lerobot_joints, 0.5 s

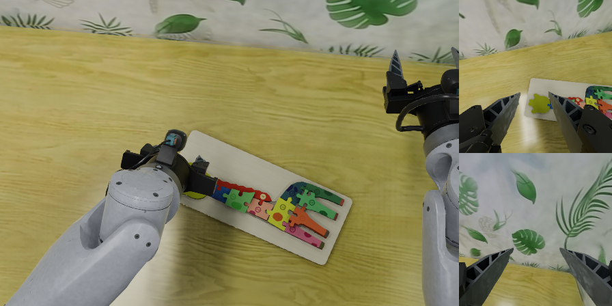R joints -82 -74 89 -116 18 49 0, 555 -199 302, 95 13 -29, 14 -99 3, 78. L joints 84 -56 -63 -124 -82 59 64, 420 139 141, 61 -8 -79, -19 -98 -4, 48. Camera 100 27 1084, 34 4 -94, 11 -99 0
{"right_j1.pos": -82.2, "right_j2.pos": -73.9, "right_j3.pos": 88.8, "right_j4.pos": -116.4, "right_j5.pos": 17.5, "right_j6.pos": 49.0, "right_j7.pos": -0.5, "right_grip.pos": 100, "left_j1.pos": 83.9, "left_j2.pos": -55.9, "left_j3.pos": -63.3, "left_j4.pos": -124.1, "left_j5.pos": -82.0, "left_j6.pos": 59.3, "left_j7.pos": 63.9, "left_grip.pos": 62}

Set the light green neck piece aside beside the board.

{"right_j1.pos": -82.2, "right_j2.pos": -73.9, "right_j3.pos": 88.8, "right_j4.pos": -116.4, "right_j5.pos": 17.5, "right_j6.pos": 49.0, "right_j7.pos": -0.5, "right_grip.pos": 100, "left_j1.pos": 73.1, "left_j2.pos": -60.2, "left_j3.pos": -50.3, "left_j4.pos": -117.1, "left_j5.pos": -103.0, "left_j6.pos": 58.4, "left_j7.pos": 83.1, "left_grip.pos": 60}
